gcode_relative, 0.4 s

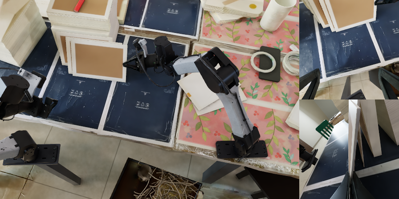R 369 44 74, 1 98 -22, 82 -14 -56, 5. L 142 316 226, 58 -28 -77, -45 -89 -1, 95. Camera -256 -29 1026, 43 -2 -90, -3 -100 1

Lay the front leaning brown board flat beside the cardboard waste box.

T1 G91 G1 X0.0 Y0.3 Z-0.7 A-0.1 B0.1 C0.0 S2.7
T2 G91 G1 X0.0 Y0.0 Z0.0 A0.0 B0.0 C0.0 S96.3
